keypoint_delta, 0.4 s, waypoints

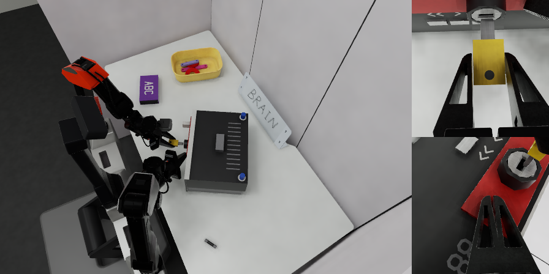R -82 1056 533, 52 40 75, -13 -84 53, 0. L -139 1050 592, 72 69 -6, -8 -1 -100, 26. Camera 1157, 0 86 51, 100 0 0

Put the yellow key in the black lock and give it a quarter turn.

R500500500 L510501499500500512498499490
